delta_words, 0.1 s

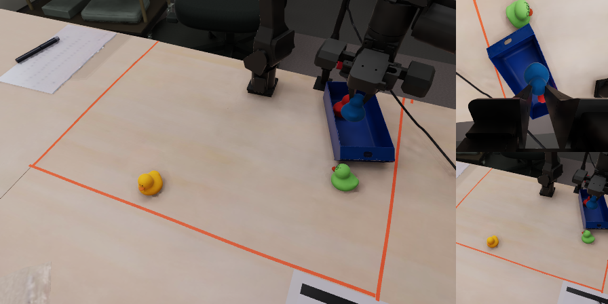R 241 399 462, 0 100 1, -86 -1 51, 15. Camera 500, -2 77 64, 100 2 0

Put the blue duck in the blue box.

R right 15 up 1 away 16 cw 6 tipright 1 close 5
